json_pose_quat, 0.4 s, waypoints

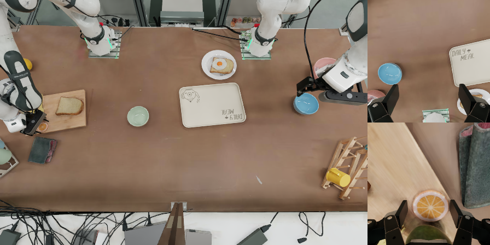R 558 -782 22, 0 -1 -100, 94 -35 0, 72. L 568 488 423, -4 3 -100, -13 -99 -3, 88. Camera 884 8 1035, -33 1 -95, 0 100 1
{"right": {"position": [0.558, -0.782, 0.022], "rotation": [0.002, 0.823, 0.568, -0.002], "gripper": 0.072}, "left": {"position": [0.568, 0.488, 0.423], "rotation": [0.016, -0.997, 0.066, 0.021], "gripper": 0.088}}

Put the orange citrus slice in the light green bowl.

{"right": {"position": [0.559, -0.782, 0.022], "rotation": [0.001, 0.822, 0.569, -0.001], "gripper": 0.032}}
